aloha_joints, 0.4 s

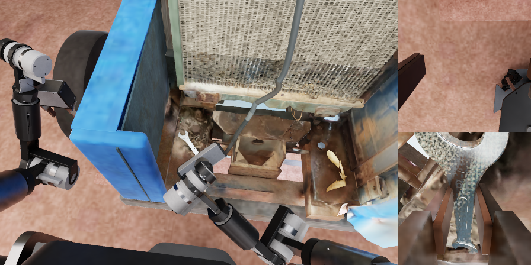R joints -71 117 33 -98 159 -108 8, 419 -5 -46, 50 11 -86, -60 76 -26, 15. L joints -128 -90 102 -110 -13 146 -20, 495 461 18, 2 0 -100, -3 -100 0, 74. Camera 61 -46 772, 48 6 -87, 11 -99 0
[-2.237, -1.576, 1.785, -1.927, -0.230, 2.551, -0.343, 1.00, -1.240, 2.035, 0.572, -1.715, 2.772, -1.886, 0.147, 0.20]

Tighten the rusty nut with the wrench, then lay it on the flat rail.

[-2.237, -1.576, 1.785, -1.927, -0.230, 2.551, -0.343, 1.00, -1.240, 2.037, 0.573, -1.714, 2.771, -1.886, 0.145, 0.39]
